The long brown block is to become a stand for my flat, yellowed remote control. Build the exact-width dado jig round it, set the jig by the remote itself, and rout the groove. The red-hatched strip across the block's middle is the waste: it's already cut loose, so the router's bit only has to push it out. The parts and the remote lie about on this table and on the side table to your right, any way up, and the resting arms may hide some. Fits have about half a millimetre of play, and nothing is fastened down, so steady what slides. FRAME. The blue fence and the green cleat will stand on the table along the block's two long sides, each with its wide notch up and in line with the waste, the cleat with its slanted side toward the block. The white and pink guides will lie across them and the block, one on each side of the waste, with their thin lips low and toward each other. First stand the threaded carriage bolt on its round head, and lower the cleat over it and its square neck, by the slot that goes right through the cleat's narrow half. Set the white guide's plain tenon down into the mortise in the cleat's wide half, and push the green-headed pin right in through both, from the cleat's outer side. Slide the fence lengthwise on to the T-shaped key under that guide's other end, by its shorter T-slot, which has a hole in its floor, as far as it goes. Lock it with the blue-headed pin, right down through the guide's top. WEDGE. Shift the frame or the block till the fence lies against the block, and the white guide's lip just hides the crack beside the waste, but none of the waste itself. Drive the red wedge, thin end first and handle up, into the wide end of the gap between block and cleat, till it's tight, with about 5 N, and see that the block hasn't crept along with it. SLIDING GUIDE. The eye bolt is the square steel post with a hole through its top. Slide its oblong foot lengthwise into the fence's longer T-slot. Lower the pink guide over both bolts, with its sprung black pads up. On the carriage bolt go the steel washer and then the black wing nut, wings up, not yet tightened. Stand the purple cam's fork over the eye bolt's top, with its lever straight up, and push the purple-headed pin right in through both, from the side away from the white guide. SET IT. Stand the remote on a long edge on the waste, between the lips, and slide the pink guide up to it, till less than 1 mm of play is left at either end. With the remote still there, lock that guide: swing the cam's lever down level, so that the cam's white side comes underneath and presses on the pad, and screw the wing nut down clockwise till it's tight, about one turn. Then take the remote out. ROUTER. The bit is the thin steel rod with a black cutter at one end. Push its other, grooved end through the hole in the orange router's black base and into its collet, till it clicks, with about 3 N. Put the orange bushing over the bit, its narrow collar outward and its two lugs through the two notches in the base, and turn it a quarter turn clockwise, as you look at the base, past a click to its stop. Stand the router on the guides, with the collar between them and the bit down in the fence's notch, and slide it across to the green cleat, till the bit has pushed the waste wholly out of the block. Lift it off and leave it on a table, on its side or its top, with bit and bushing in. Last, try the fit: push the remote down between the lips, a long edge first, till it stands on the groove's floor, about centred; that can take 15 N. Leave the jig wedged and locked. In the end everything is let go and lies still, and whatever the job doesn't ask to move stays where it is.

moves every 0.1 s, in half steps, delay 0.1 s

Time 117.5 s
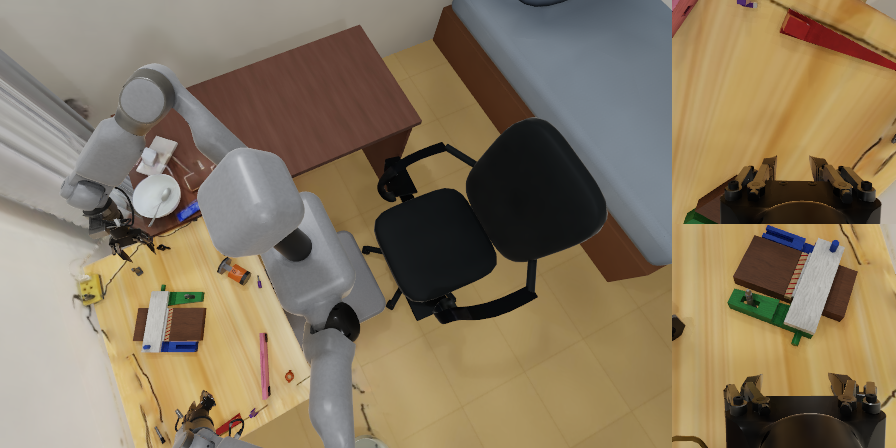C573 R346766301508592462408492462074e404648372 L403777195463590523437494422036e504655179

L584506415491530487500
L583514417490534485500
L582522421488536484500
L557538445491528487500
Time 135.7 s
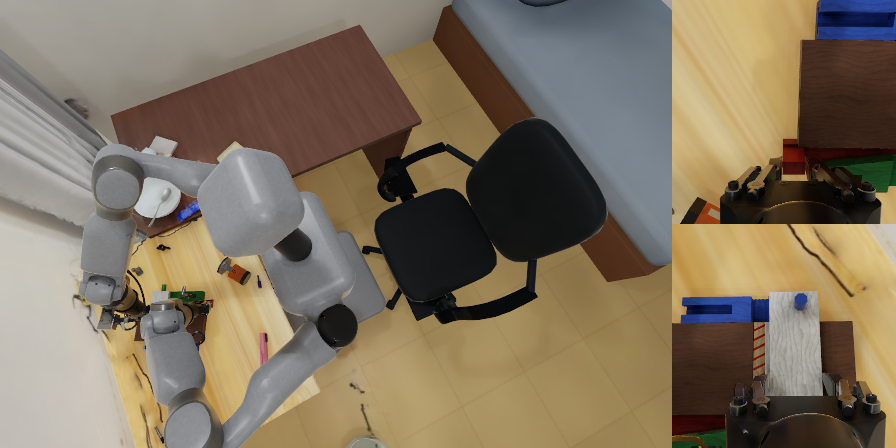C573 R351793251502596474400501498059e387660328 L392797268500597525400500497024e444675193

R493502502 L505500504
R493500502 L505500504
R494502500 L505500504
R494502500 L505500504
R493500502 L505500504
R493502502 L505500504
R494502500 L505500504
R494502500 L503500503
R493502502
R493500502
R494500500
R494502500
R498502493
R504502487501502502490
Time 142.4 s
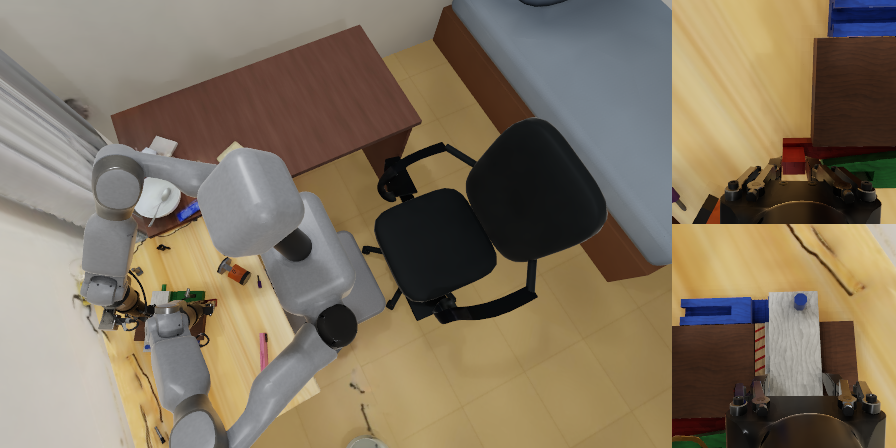C573 R351793251501597475400500499059e387659327 L395797269500596529400501499024e446677189

R497500489
R498500491
R499500496
R498500499
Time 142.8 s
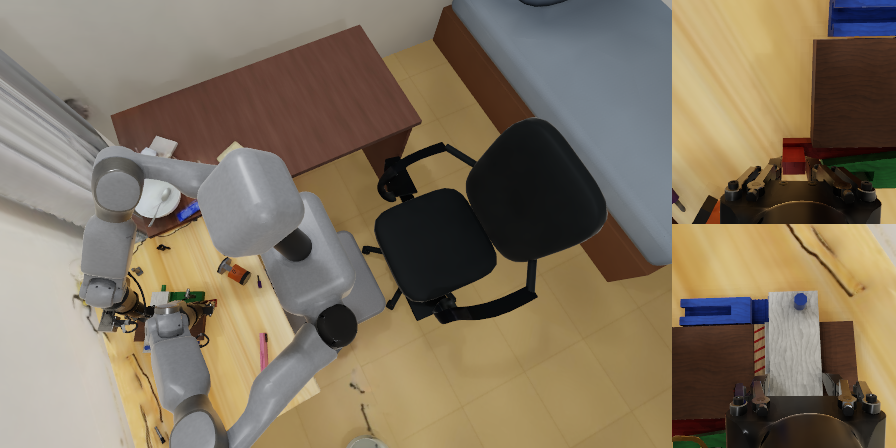C573 R351793251501597475400501499059e387659327 L395797268500596528400501499024e446677189

R497500503
R498500506
R498500506
R496500505
R497500503
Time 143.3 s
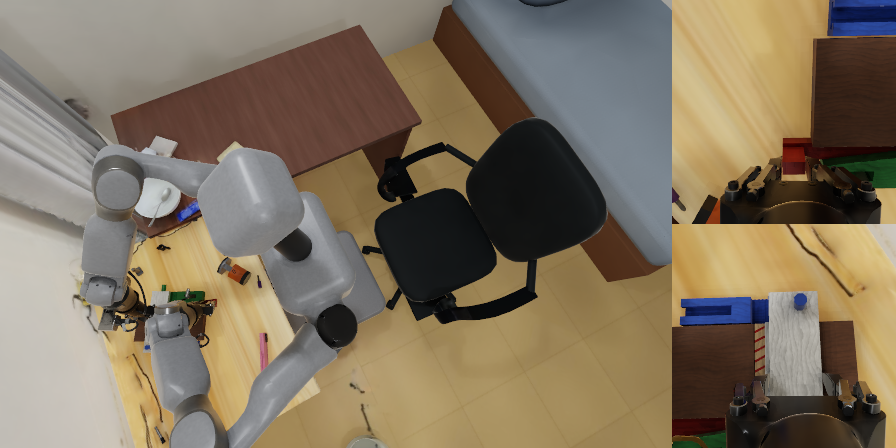C573 R351793251501597474400501498059e387659327 L395797269500596529400501499024e446677189

R497500503
R497500503
R497500503
R497500503
R497500503
R497500503
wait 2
R495500495
R493500488
R493500488
R496502491
R497502495
R496500499
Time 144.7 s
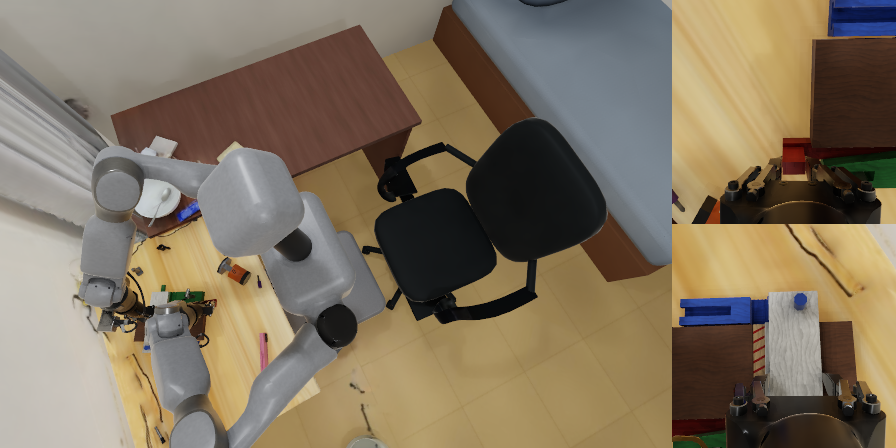C573 R351793251501597475400501499059e387660327 L395797268500596528400500499024e446677189

R498500501
R496500505
R496500505
hold
hold
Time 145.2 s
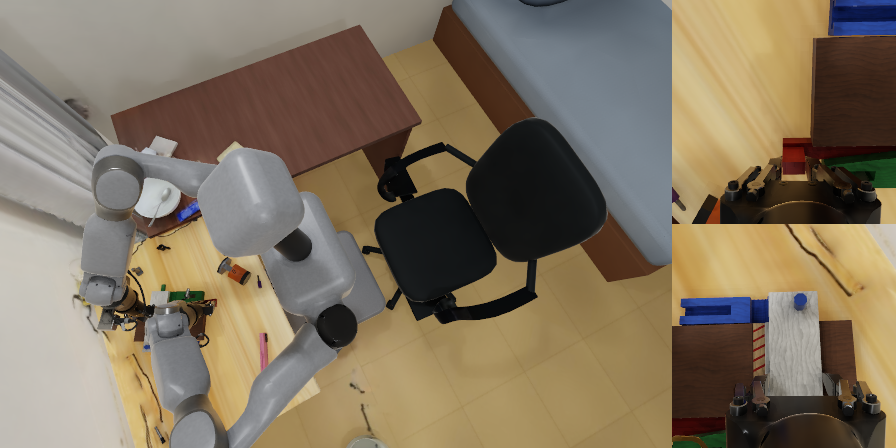C573 R351793251501597474400501498059e387660327 L395797269500596529400501499024e446677189

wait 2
R498500493
R499500487
R501500488
R501500490
R502500494
R502500499
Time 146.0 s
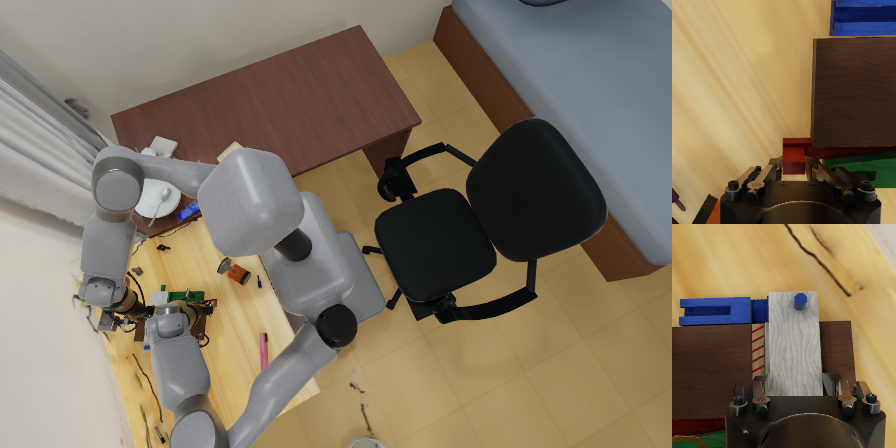C573 R350793251501597475400500499059e387660327 L395797269500596529400501499024e446677189

R502500501
R501500502
hold
hold
hold
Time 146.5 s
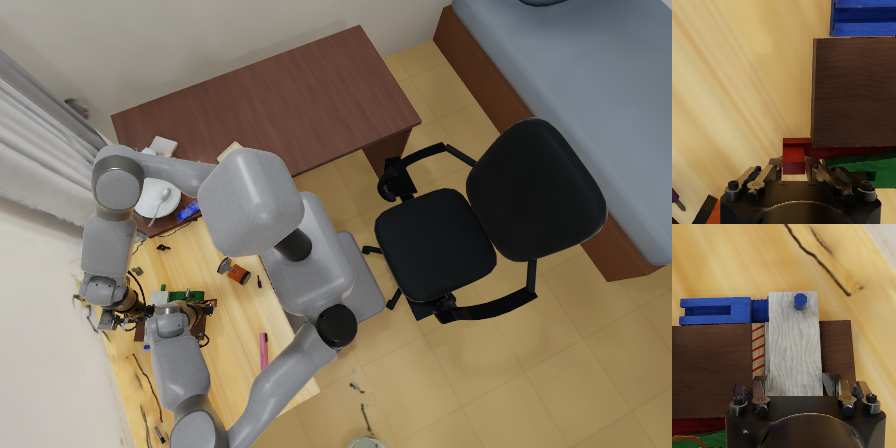C573 R350793251501597474400500499059e387659327 L395797269500596529400501499024e446677189

hold
R502500494
R504500487
R503500488
R503502490
R504502495
R502500499
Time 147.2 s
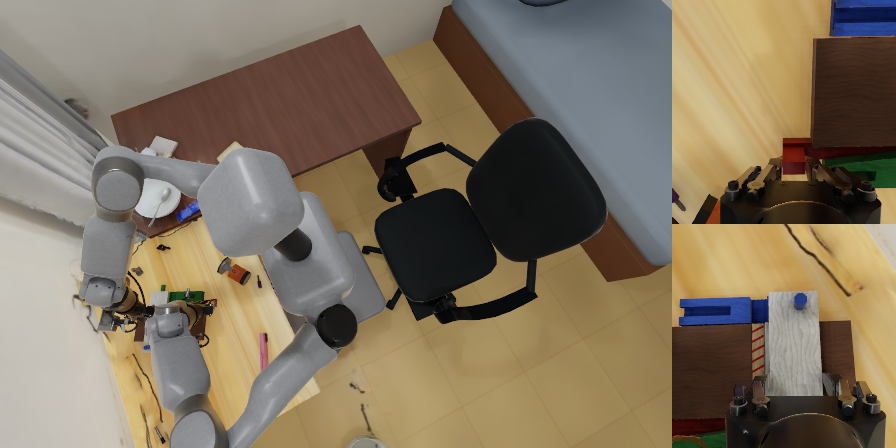C573 R350793251500597475400500499059e387659327 L395797269500596529400501499024e446677189

R504500501
R503500503
R503500503
hold
hold
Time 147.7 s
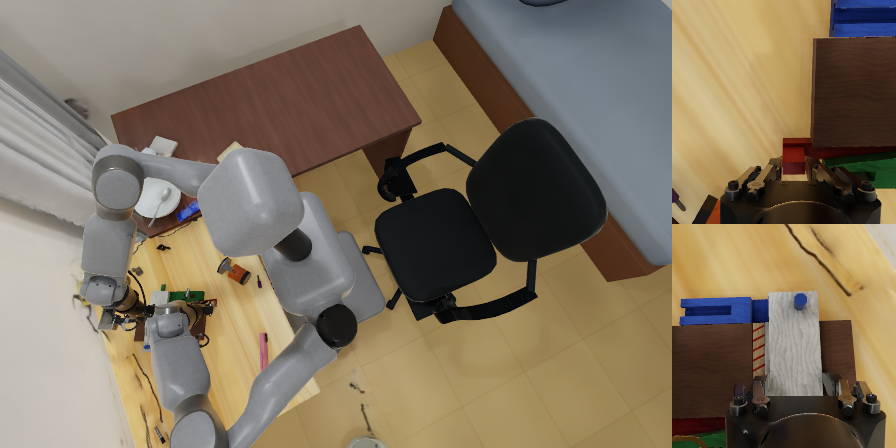C573 R351793251500597474400500499059e387659328 L395797269500596529400501499024e446678189

hold
L488500497
L478500496504500501490
L478500496
L485500496
L487500496
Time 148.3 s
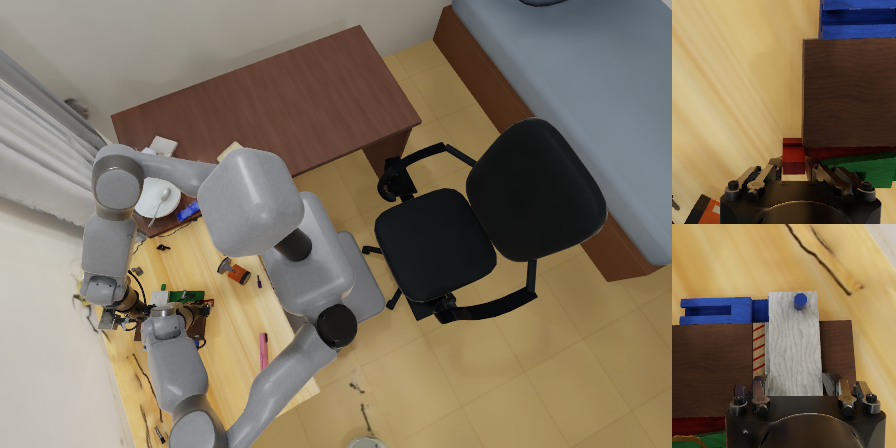C573 R351793252500597474400500499059e387659328 L392797269500595530400500499024e445678189

L486502498
L486502498
L488502499
L486500498
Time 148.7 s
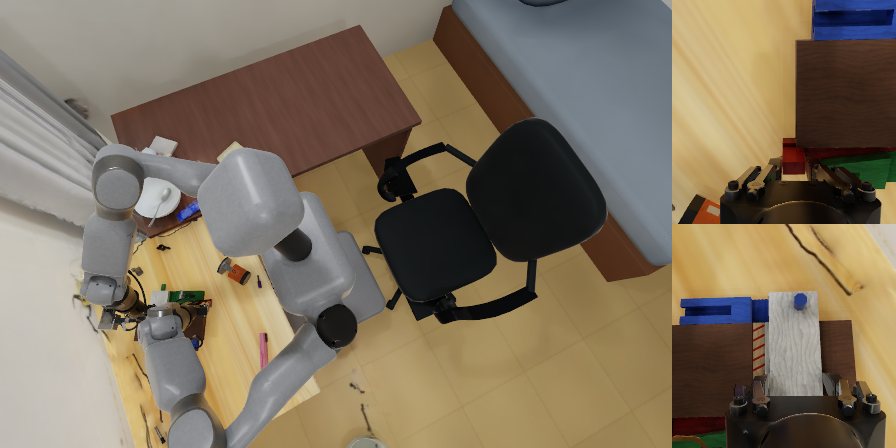C573 R351793252500597474400500499059e387659328 L390797268500595530400501499024e445678190

L482500497
L480500498
L478502498
L480502497
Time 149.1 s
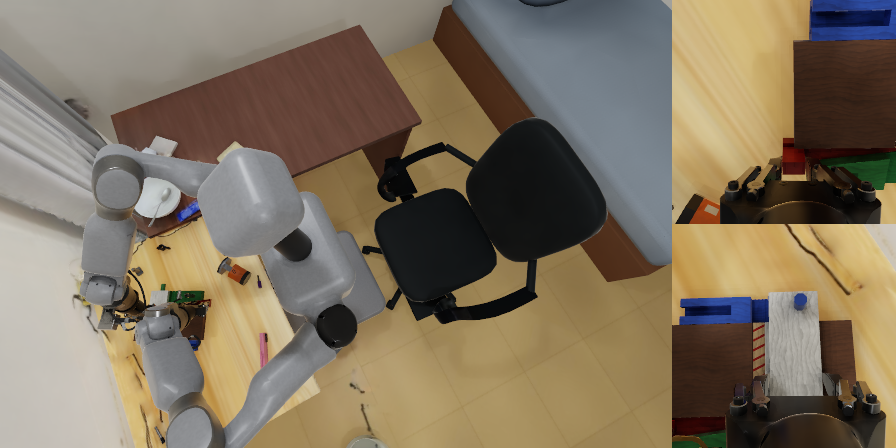C573 R350793252500597475400500499059e387659328 L390797268501595530400502499024e444679191

L482500497
R505502497 L485500496
R505502497 L485500496
R505500497 L485500496
R505500497 L485500496
R505502497 L485500496
R505502497 L485500496
R502500499498498499516 L488500497499500504514
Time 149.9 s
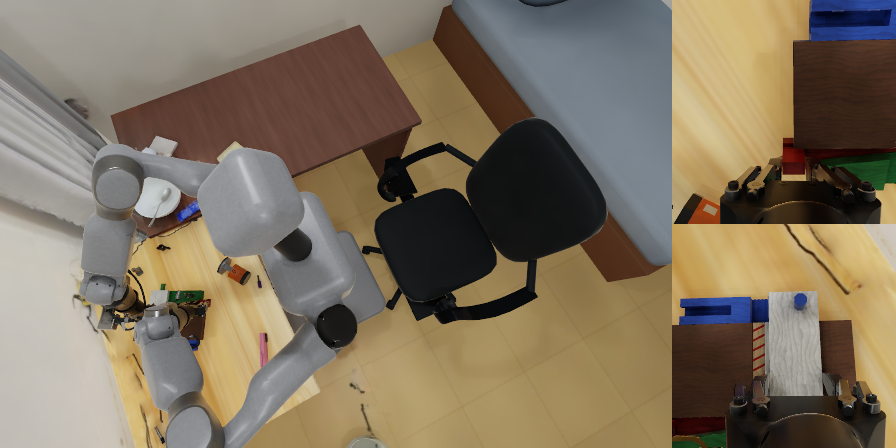C573 R350793252500597475400500499059e387659328 L389797269502595530400502500024e443679191

R502500499500500500516 L492500498499500502505
R502502501500500500514 L496500499
R494500498499500502505 L504500499
R492498498
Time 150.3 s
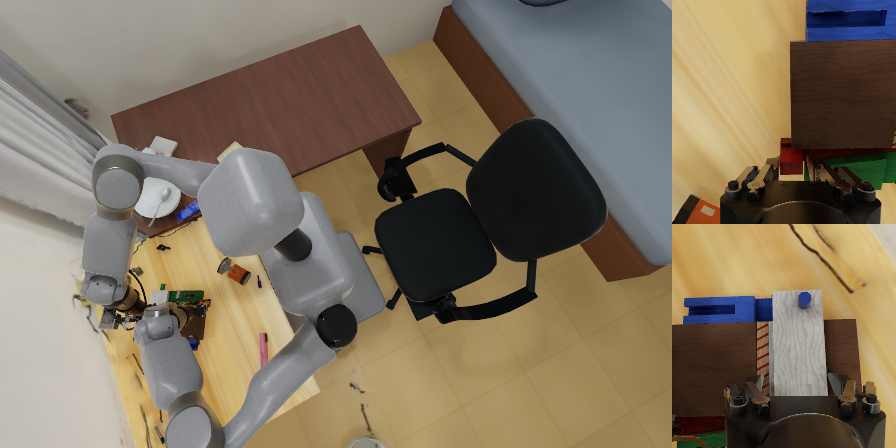C573 R351794252501597475400501499073e387659328 L389797269501595530400501500029e443679191

R492498498
R492498498
R492498498
R496498499
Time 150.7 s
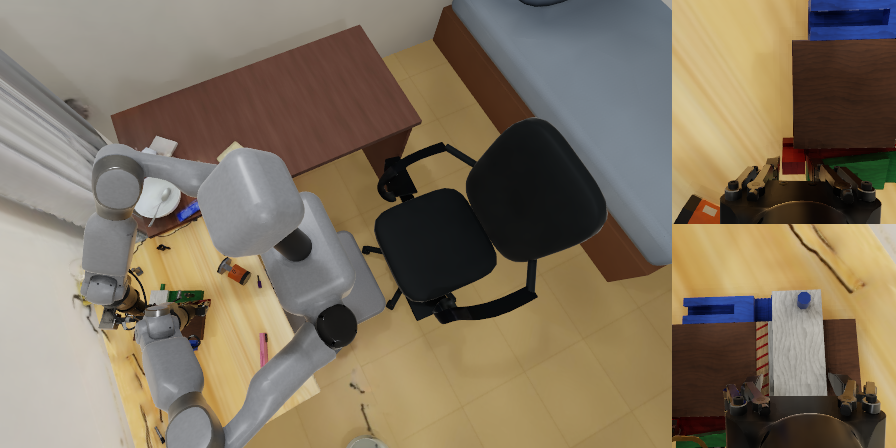C573 R351794252501597475400500499073e387659328 L389797269501595530400501500029e444679191

hold
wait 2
R499488502 L499488496
R500478506 L500476492
R501466511 L499464489
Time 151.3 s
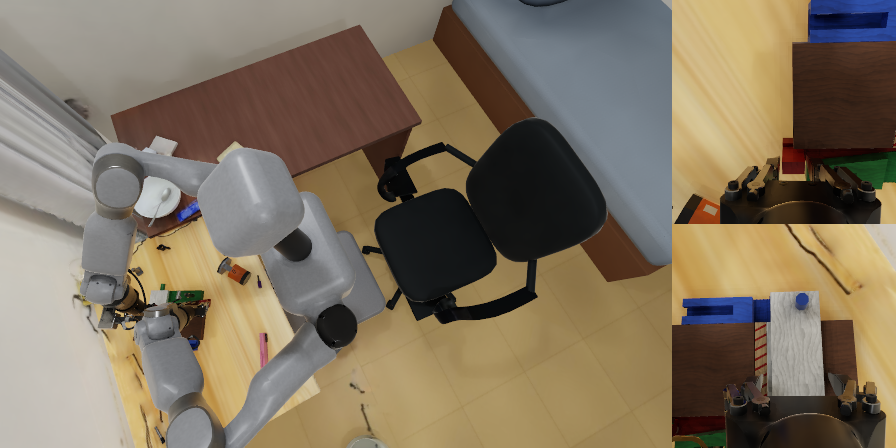C573 R350792252500597474400500499073e387658329 L389796268501595530400501499029e445678191

R502462515 L499458489
R494452523504492501500 L488446482503500503500
R486444536506486502500 L482438476507500506500
R464448556510476503500 L445444460514500516500
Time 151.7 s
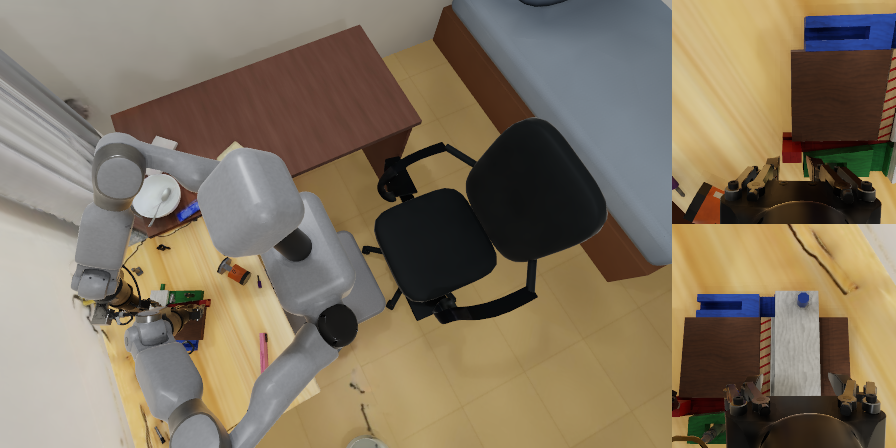C573 R350784256501597476400500494073e390654332 L389787265500595532400500500029e449674188

R446458576511468505500 L411454448523500523500
R435472586513466506500 L394474441525498523500
R432482587513464506500 L389492444525498523500
R430492586513464506500 L386506446525498523500
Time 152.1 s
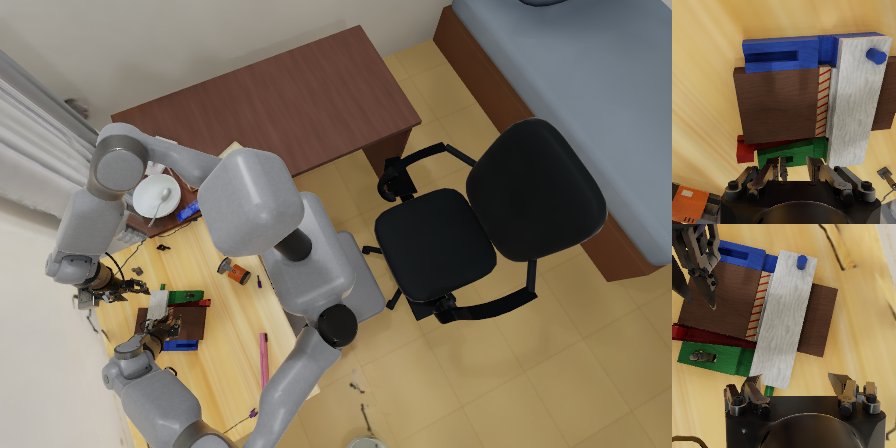C573 R339776274503599486406498465073e392651335 L368778255484586549402482500029e455679181

R432502589515464506500 L385516443527496524500e480560490
R435518586515464506500e476530512 L403538452523496521500e476564497
R435530584513464504500e472536513 L423560456518496517500
R458544555510474503500 L459556476512498510500
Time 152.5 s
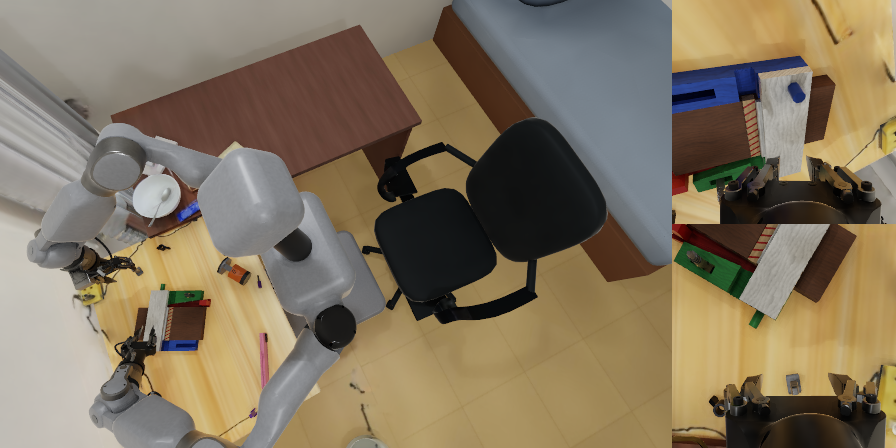C573 R325779292502600497420499440073e389655336 L348783246471573562406466495029e452690179

R477550529508484502500 L483544487505498504500
R495532509504492501500 L494520498
R497510503 L498508501
L498502501
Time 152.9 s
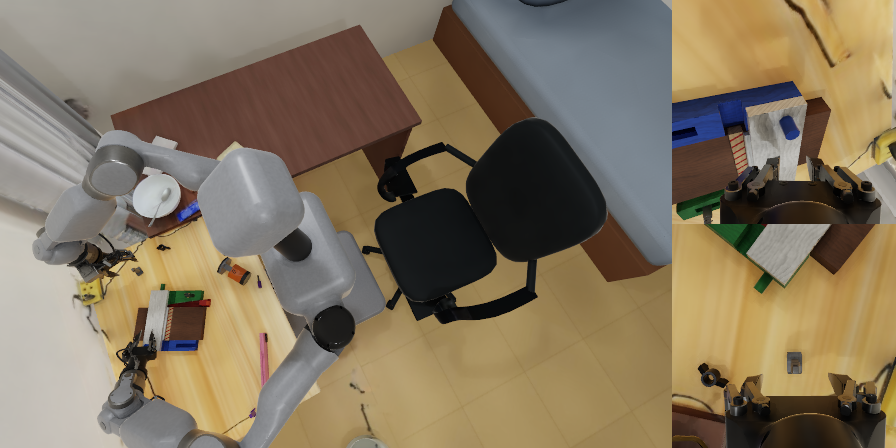C573 R323786296501600500424500435073e386660336 L346788244469571564407465493029e450697179

hold
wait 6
R500508500500500500460
R500514500500500500460
R502518501501500498462
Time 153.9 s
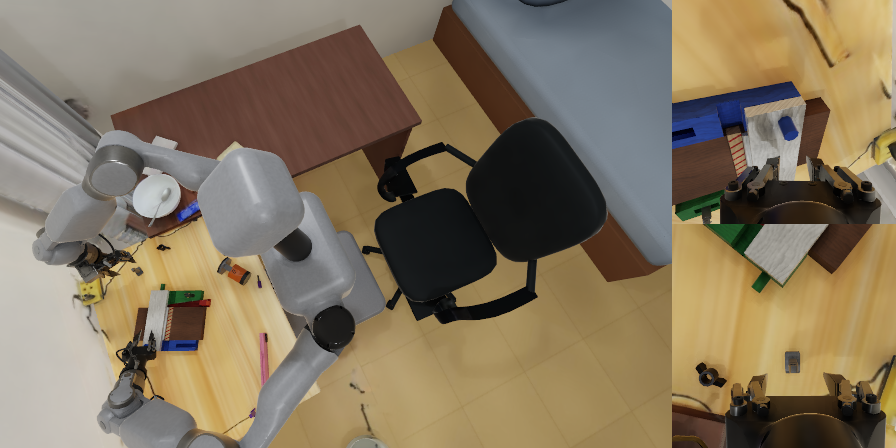C573 R322786296500600500424500435053e386660335 L346789245469571564407465493029e450697179

R502518501501500498480
R501518498500500500492
R501518498
R502524501
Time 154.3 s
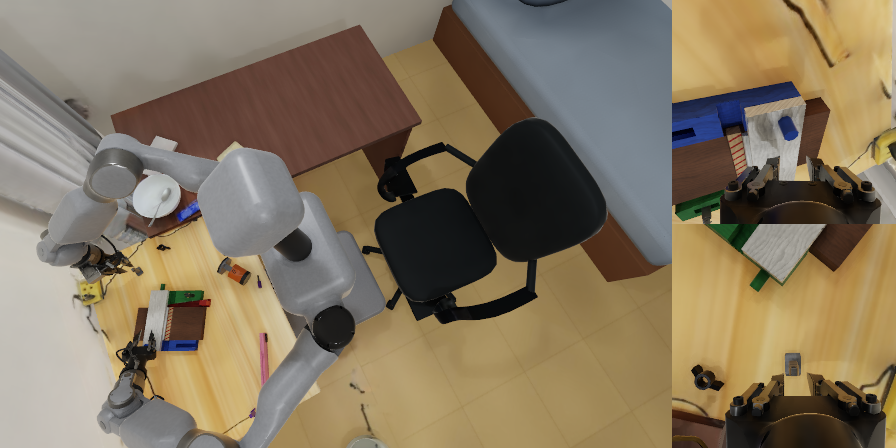C573 R322789296500600500424500435025e384662335 L346789245469571564407465493029e450697179

R502528501
R502530501
R502528501e488520507
R502522501e489516509
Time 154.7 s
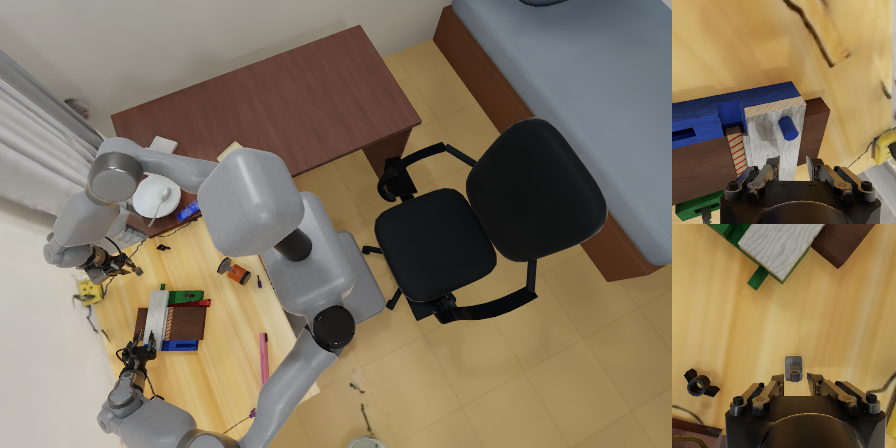C573 R322795296500600501424500435025e383664334 L346789245469571564407465493029e450697179

R502514499
R501506498
hold
hold
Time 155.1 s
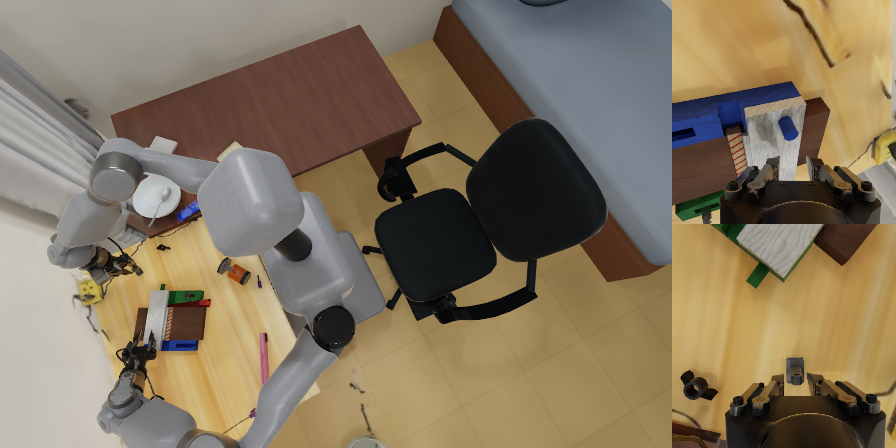C573 R322797296500600501424501435025e382666335 L346789245469571564407465493029e450697179

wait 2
R500502500500500500475
R500502500500500500475
R500500500500500500486
R500500500500500500489
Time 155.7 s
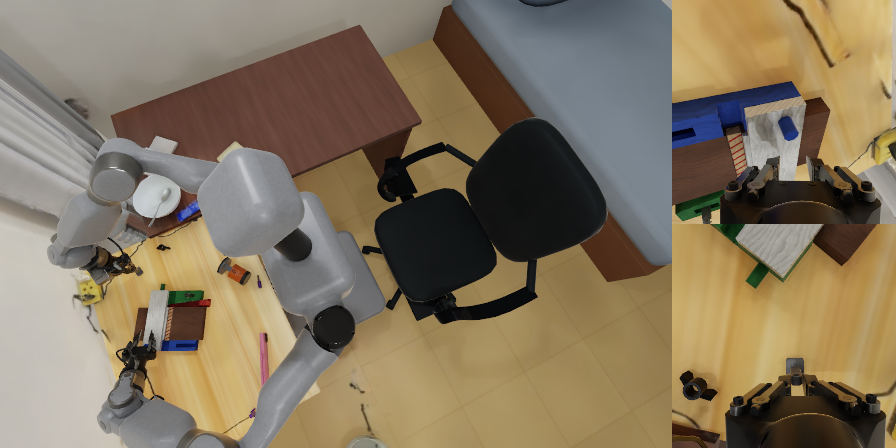C573 R322797296500600501424500435012e382666335 L346789245469571564407465493029e449697180

R500500500500500500489
R500500500500500500489
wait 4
R500488500 L508498500503494482500
R500474500 L518496503508488465500
R504454495500496500490 L513490504509484453500
R511440491500492500490 L515490500510480443500
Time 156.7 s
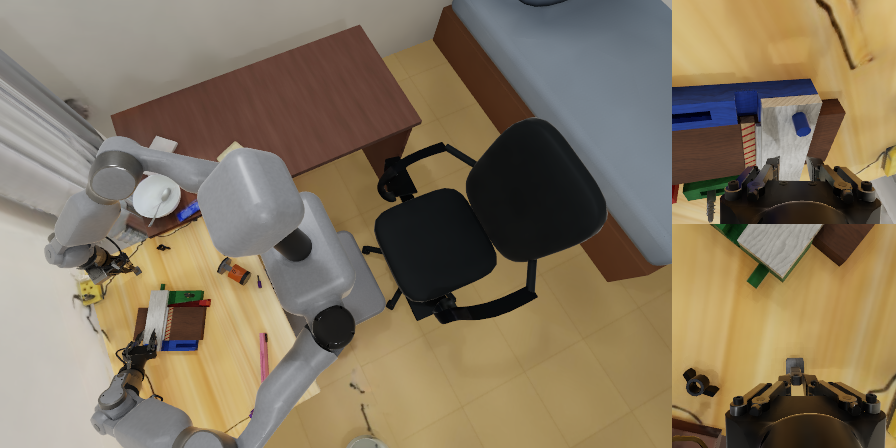C573 R322794296500600501424501434012e383664335 L350788245479573565402484487029e447697182

R538432469500484500490 L510490501510478443500
R562430449500476500490 L509496498512478443500
R583442432499472498490 L503508497508484457500
R590454432501472498490 L498522493504488470500
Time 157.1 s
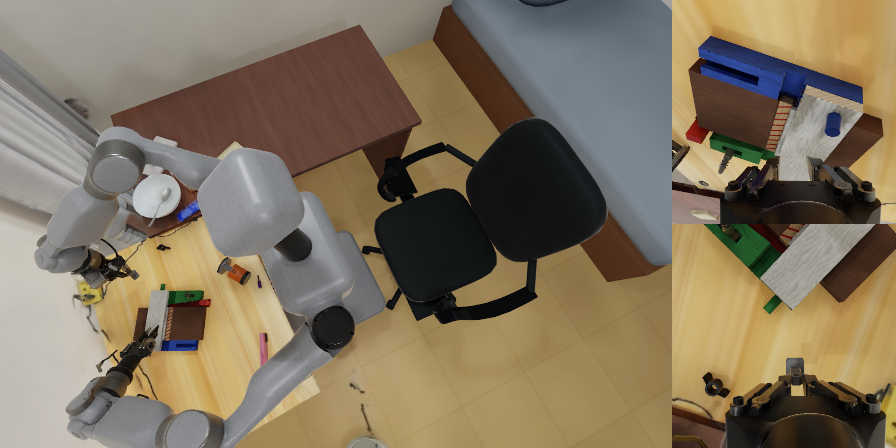C573 R332779287499600500435500424012e390654335 L354787247503571570408530473029e437701191

R597468429501472498490 L498516493502492486500
R598474425500472500490e522476496 L496508493
R597486427500472500490e512488495 L499500496
R602492425501472498490
